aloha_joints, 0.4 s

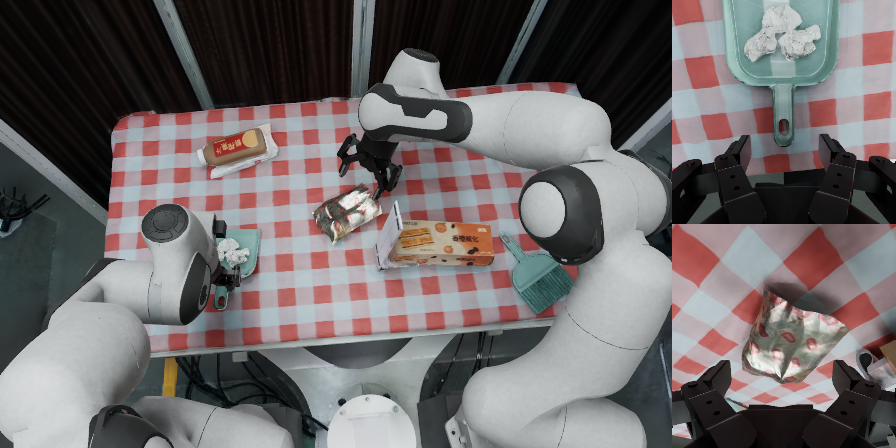R joints -21 40 39 -107 3 122 10, 520 -22 83, -39 36 -85, -67 -74 0, 85. L joints -17 -22 31 -171 22 148 -46, 302 295 119, -3 0 -100, -10 -100 0, 59. Camera 7 57 1192, 36 -2 -93, -7 -100 -1
[-0.290, -0.387, 0.545, -2.980, 0.391, 2.578, -0.808, 0.69, -0.362, 0.698, 0.678, -1.871, 0.051, 2.128, 0.179, 1.00]

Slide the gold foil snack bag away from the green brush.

[-0.291, -0.387, 0.546, -2.980, 0.391, 2.578, -0.807, 0.70, -0.359, 0.712, 0.675, -1.859, 0.048, 2.124, 0.183, 1.00]
